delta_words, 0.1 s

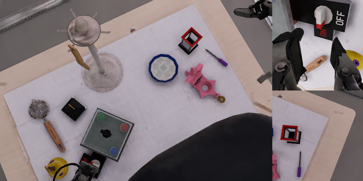R 307 821 450, -62 58 53, 63 -3 77, 121. L -149 1041 -34, 17 91 39, -36 42 -83, 30. Camera 1134, 0 98 21, 100 0 0

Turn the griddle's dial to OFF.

L right 2 down 18 away 8 tipaway 0 close 1
